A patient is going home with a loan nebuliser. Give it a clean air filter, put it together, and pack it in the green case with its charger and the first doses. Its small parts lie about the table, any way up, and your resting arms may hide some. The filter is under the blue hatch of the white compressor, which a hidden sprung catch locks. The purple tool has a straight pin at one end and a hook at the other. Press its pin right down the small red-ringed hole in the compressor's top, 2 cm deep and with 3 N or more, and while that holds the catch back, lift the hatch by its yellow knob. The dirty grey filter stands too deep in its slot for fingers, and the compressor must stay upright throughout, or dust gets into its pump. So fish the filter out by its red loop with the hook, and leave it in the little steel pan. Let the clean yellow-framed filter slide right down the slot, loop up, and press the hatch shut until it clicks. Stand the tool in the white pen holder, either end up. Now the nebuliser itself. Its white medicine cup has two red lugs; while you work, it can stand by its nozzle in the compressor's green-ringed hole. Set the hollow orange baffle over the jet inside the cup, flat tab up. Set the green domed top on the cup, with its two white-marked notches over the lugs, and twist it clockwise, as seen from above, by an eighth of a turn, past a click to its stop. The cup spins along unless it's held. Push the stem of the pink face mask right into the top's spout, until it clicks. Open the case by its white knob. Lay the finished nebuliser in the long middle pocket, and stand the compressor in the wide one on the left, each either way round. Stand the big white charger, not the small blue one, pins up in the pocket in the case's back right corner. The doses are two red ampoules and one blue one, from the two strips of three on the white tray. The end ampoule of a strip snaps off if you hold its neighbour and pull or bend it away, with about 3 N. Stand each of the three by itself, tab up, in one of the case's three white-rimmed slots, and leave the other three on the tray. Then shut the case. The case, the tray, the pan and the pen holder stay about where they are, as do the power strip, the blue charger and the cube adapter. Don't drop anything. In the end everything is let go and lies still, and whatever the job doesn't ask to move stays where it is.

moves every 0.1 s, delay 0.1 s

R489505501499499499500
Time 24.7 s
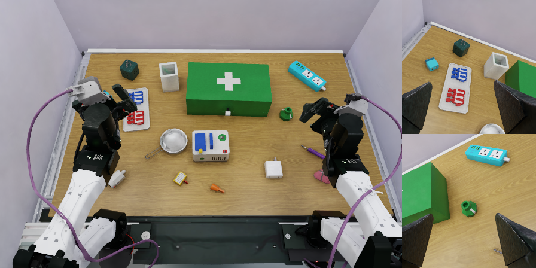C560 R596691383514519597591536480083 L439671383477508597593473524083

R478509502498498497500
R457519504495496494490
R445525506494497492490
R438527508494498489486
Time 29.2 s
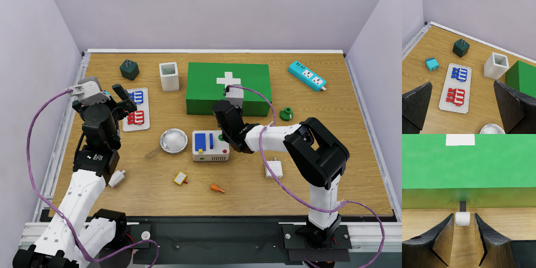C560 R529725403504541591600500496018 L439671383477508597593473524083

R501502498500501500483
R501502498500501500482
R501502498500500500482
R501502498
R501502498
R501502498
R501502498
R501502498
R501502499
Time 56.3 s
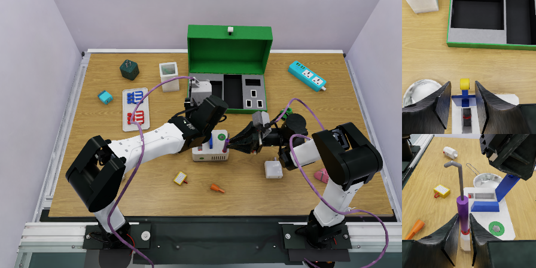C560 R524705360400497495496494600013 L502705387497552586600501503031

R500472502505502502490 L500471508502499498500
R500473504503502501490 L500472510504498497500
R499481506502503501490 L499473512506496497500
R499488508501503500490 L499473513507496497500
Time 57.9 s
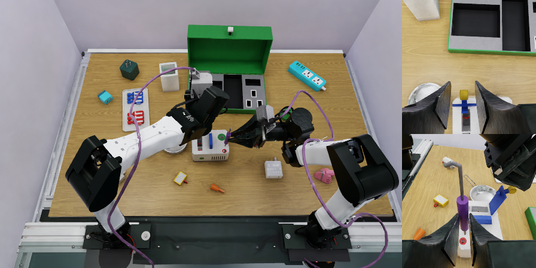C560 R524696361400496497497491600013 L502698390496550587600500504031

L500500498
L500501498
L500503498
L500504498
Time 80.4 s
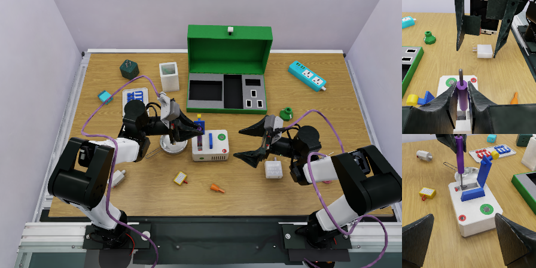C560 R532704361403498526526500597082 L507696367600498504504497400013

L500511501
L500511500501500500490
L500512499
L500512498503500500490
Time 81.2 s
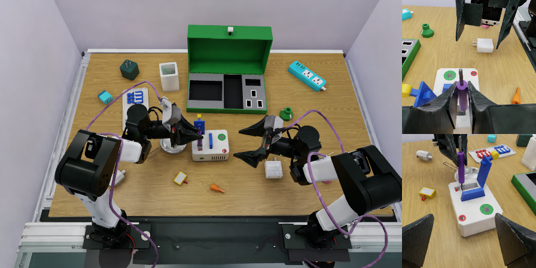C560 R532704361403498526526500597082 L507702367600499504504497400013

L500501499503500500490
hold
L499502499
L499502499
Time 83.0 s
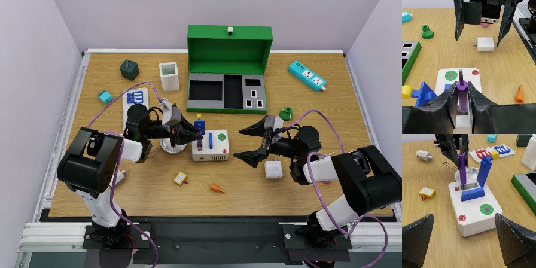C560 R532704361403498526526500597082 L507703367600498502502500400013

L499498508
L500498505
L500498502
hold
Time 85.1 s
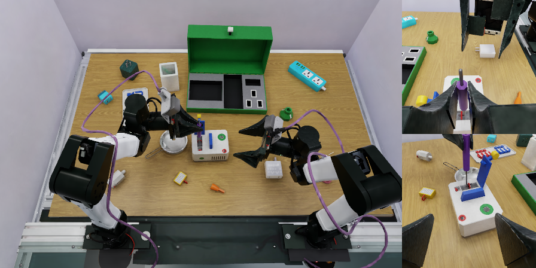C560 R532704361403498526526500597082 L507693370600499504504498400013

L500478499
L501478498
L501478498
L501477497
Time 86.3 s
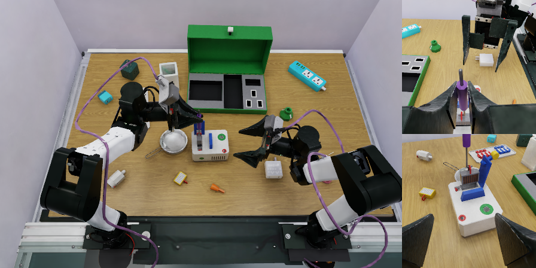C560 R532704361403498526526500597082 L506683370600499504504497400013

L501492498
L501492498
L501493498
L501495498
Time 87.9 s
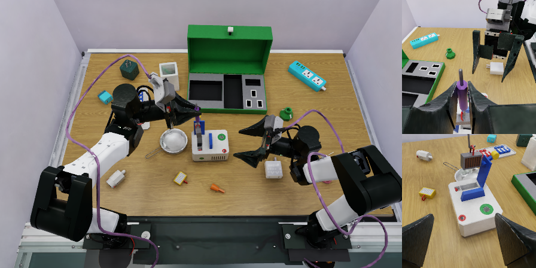C560 R532704361403498526526500597082 L502672370597495525525505403013

L455531518492474502490
L447536522493474502490
L454542518494480502490
L463545513495485501490
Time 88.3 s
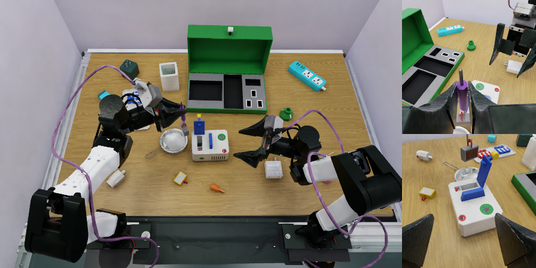C560 R532704361403498526526500597082 L490677375589497545545501411013

L478546507497492501490
L485544504499496501490
L491542504
L493538502
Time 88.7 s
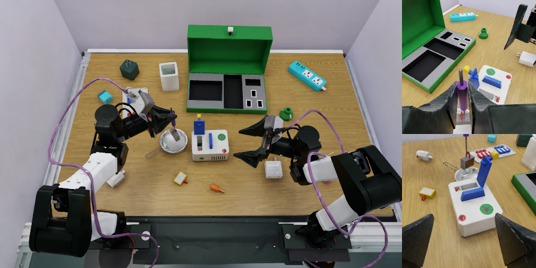C560 R532704361403498526526500597082 L485689377586499551551498414013

L495532500
L495529498503500501490
L495521497503500501490
L495515497
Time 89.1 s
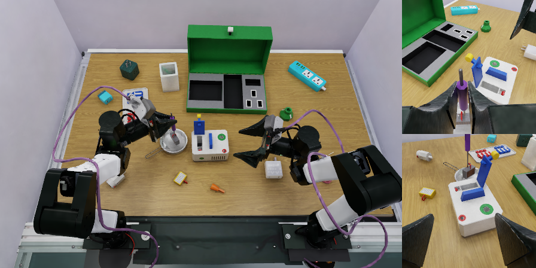C560 R532704361403498526526500597082 L485696378586499552551498414013

L496510497
L496510496
L496512496
L496513496
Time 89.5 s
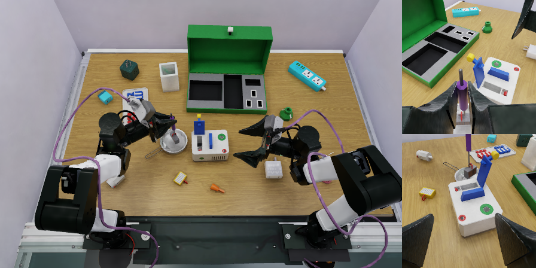C560 R532704361403498526526500597082 L484696378585498552552500415013

L497513497
L498509497
L500504498
L500500498
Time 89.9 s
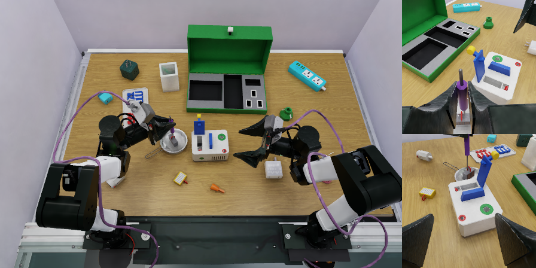C560 R532704361403498526526500597082 L483699377585499552552500415013

hold
hold
hold
hold
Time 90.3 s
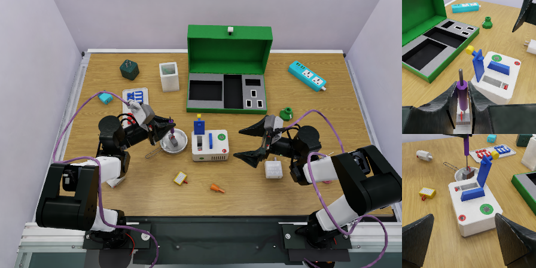C560 R532704361403498526526500597082 L484699377586499552552500414013

L500503500500504500490
L500506499500508500490
L500508499500512500490
L501507499501515500490
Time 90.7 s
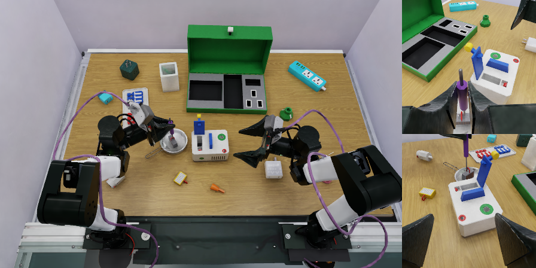C560 R532704361403498526526500597082 L483702376588500548548498412013

L503501499503517500490
L504497500505517499490
L503497499503513499490
L503496499502508499490
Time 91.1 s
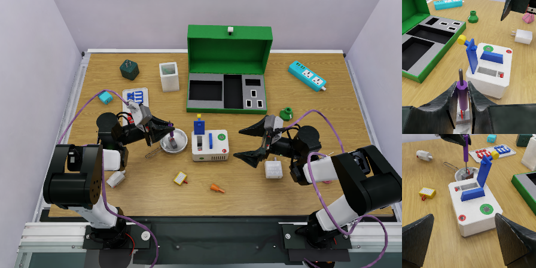C560 R532704361403498526526500597082 L483704376594498534534501406013

L504495495499504500490
L506494492498503500490
L507494488
L508494484
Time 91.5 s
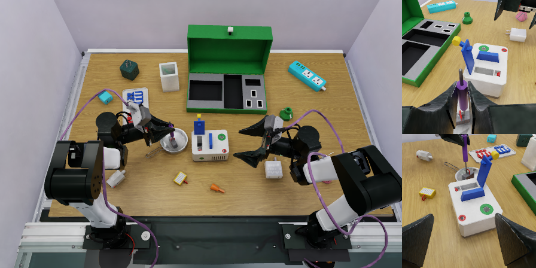C560 R532704361403498526526500597082 L483702375595498532532503405013

L509497481497501499490
L510499481496501499490
L508490487496500499490
L506478492496499500490
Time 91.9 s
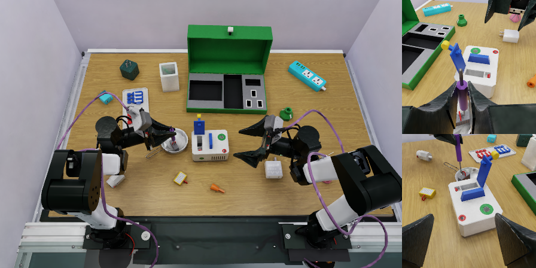C560 R532704361403498526526500597082 L485701369595497530530504405013

L504472497496499500490
L503473500495498500490
L503483505495498500490
L503493505494498500490
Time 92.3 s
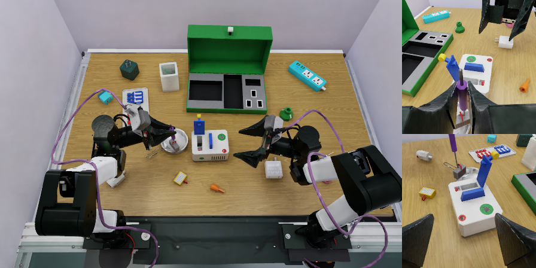C560 R532704361403498526526500597082 L485693367596497529529505404013

L503498505494498500490
L503497506496498499490
L503494506
L503494506
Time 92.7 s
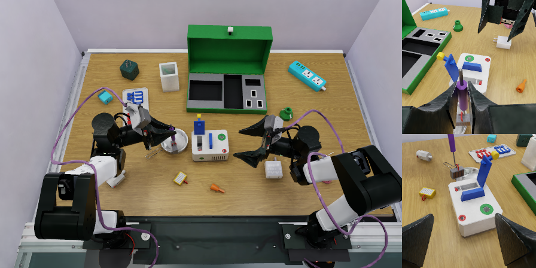C560 R532704361403498526526500597082 L486694367596498529530502404013

L502494506
L501496505
L500499502
hold
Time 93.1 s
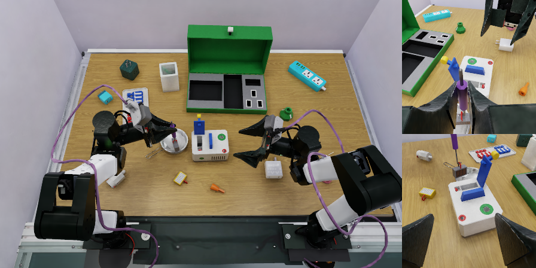C560 R532704361403498526526500597082 L486692369595498531531501405013

hold
hold
hold
hold
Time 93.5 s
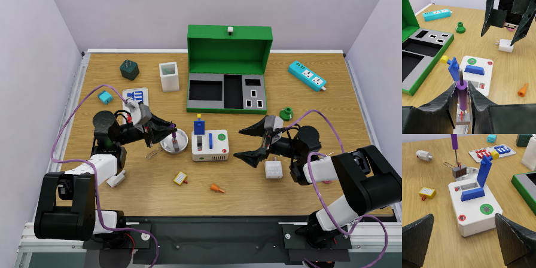C560 R532704361403498526526500597082 L486693369595498531531500405013

hold
L498501506
L495502512
L494503518
L493503520501500501490
L493502518
L493503516503500501490
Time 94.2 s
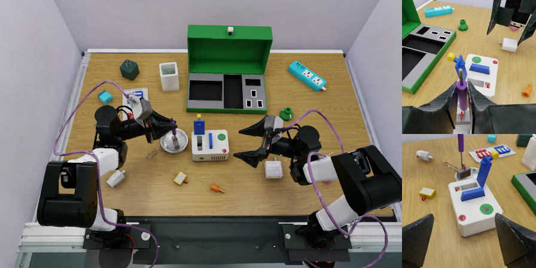C560 R532704361403498526526500597082 L486694374595499532532497405013

L494508511503501501490
L494512507504501501490
L495513503505502501490
L496512501507502501490
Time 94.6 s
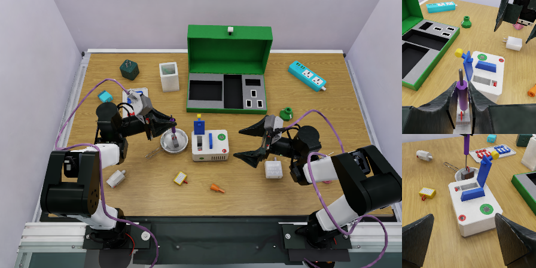C560 R532704361403498526526500597082 L485698377594500533533494406013

L496512499506502500490
L496512497506502500490
L496513496505501501490
L496513494503501501490
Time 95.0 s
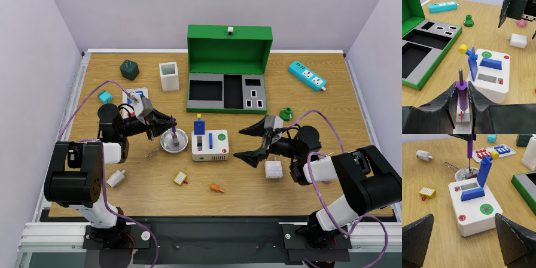C560 R532704361403498526526500597082 L485701379595499533533497405013

L497510493503501501490
L497509494
L497509494
L497508494
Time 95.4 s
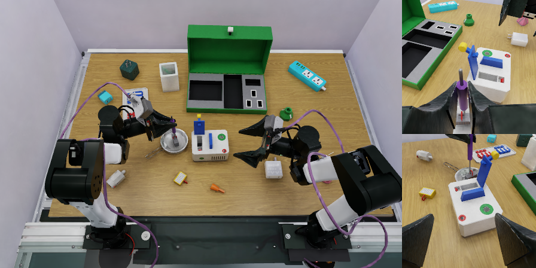C560 R532704361403498526526500597082 L485702379595499533533498405013

L497508494
L497508494
L497507494
L497503497
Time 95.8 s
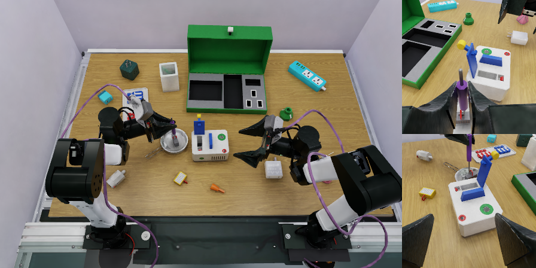C560 R532704361403498526526500597082 L484703377595499532532499405013

L499501498
hold
hold
hold
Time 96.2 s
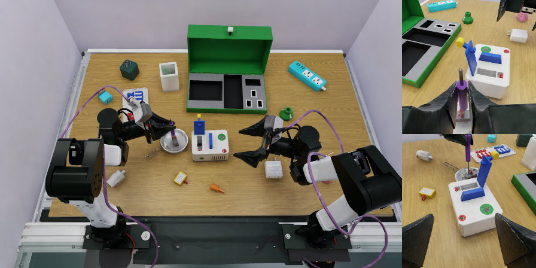C560 R532704361403498526526500597082 L484703377595499532532500405013

hold
L502500496
L504500491499501499490
L505499488
L506497485
L506497484
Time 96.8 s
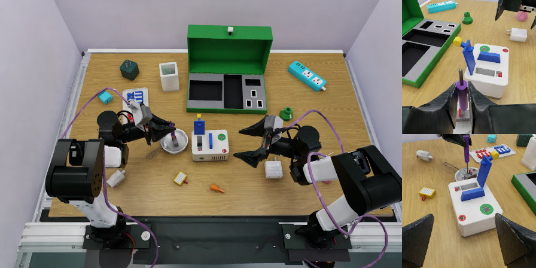C560 R532704361403498526526500597082 L484704375595498532532503405013

L508497483496500499490
L507496489497500499490
L505496494497500500490
L503496499497499500490
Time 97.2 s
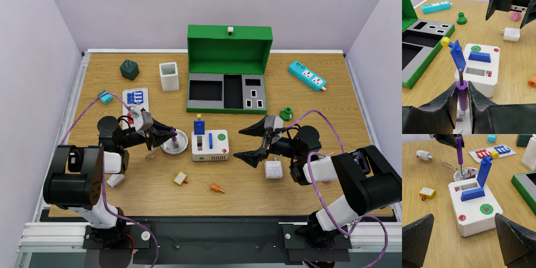C560 R532704361403498526526500597082 L485703371595498530530502405013

L502497500497499500490
L502496501
L502496501
L502496501
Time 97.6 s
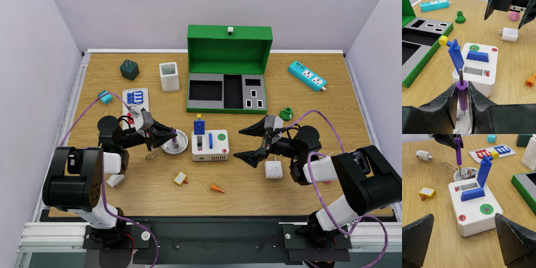C560 R532704361403498526526500597082 L486704370595499530530500405013

L502496502
L501497503
L500498503
L500498502
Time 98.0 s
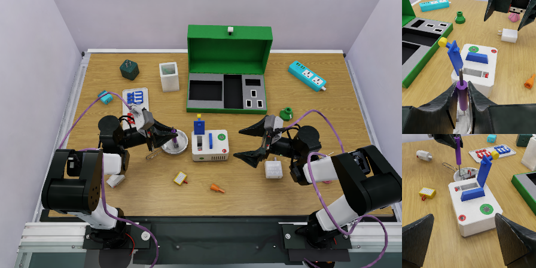C560 R532704361403498526526500597082 L486703370595499531531499405013

L500497502
L500497502
L500488501
L500478501
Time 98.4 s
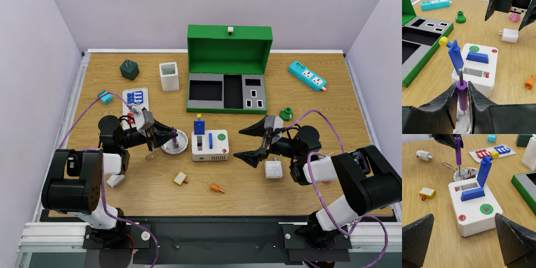C560 R532704361403498526526500597082 L486702371595499531531499405013

L500470504501499499490
L499469507500498499490
L497479527497493499490
L494488546494487499490
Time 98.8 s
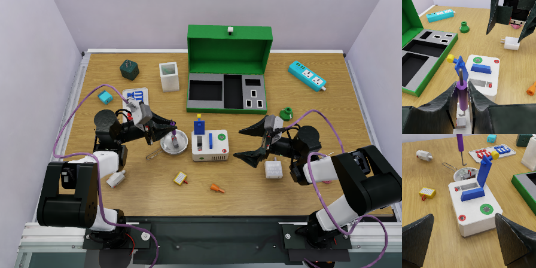C560 R532704361403498526526500597082 L486692373595497532532505405013

L491492566494482499490
L489495577493478499490
L488496582494476499490
L487494584495475499490
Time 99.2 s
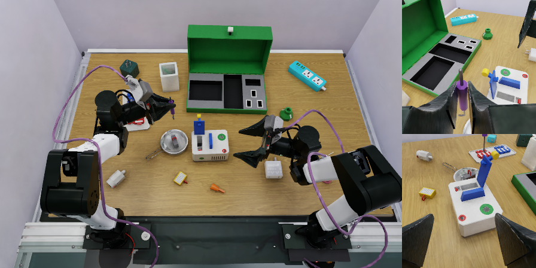C560 R532704361403498526526500597082 L484686394588497548548503412013

L486494585496475499490
L485494585496474499490
L484495585496474499490
L484495584496474499490
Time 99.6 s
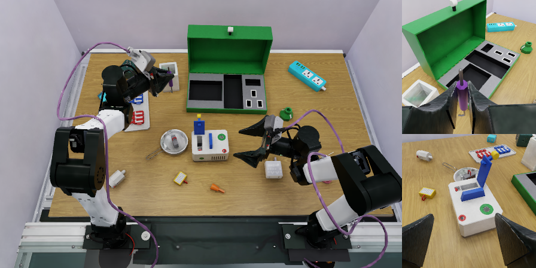C560 R532704361403498526526500597082 L481681419574496567567502426013

L485496577497476499490
L485499569497478500490
L487504552496482500490
L489506539497486500490
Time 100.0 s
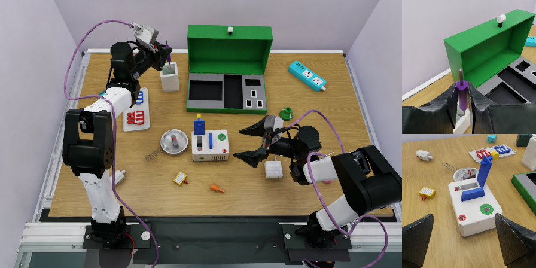C560 R532704361403498526526500597082 L478677442557497582582500443013

L492509523497491500490
L495509513498495501490
L498509508
L500506506
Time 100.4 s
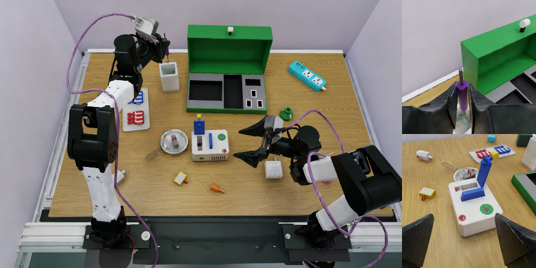C560 R532704361403498526526500597082 L476678445553499585585499447013

L500505506
L501504505
L501505504
L501502503
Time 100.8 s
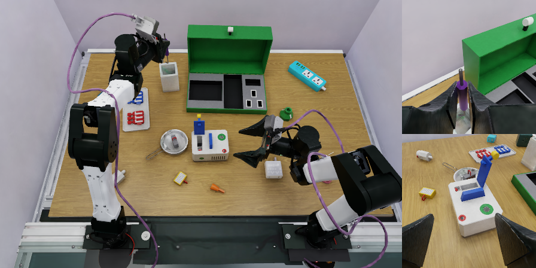C560 R532704361403498526526500597082 L476680446552501585585499448013

L500498502
L500494501
L500494500
L500495500
